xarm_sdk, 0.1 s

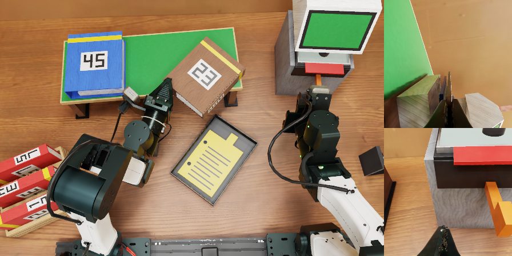R 356 -249 162, 92 -8 -40, -8 -100 0, 0. L 410 90 173, 94 -35 5, -8 -9 99, 4. Camera 16 22 931, 34 1 -94, -3 -100 -2
right.set_servo_cartesian([355.6, -248.5, 162.0, 179.9, -66.7, -4.6])
right.set_gripper_position(0)
left.set_servo_cartesian([409.5, 89.6, 172.5, 87.3, -6.5, 69.8])
left.set_gripper_position(35)

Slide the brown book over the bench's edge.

right.set_servo_cartesian([355.6, -248.5, 162.2, 179.9, -66.7, -4.6])
left.set_servo_cartesian([408.7, 90.8, 173.4, 87.3, -6.6, 70.3])
left.set_gripper_position(249)
